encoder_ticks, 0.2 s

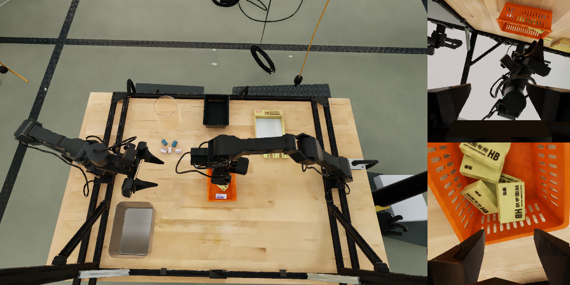R joints 1 135 124 -80 9 -78, 18 -3 84, 17 -1 -99, 19 98 3, 41. L joints -20 20 14 -6 -11 -17, -57 211 200, -15 -97 -21, 96 -10 -25, 80. Camera -295 25 1009, 40 0 -92, 2 -100 0
2060,3584,3462,1140,2148,1165,41,1826,2280,2209,1977,1923,1850,80

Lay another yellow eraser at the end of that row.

2079,3618,3523,1111,2160,1119,41,1826,2280,2209,1977,1923,1850,80
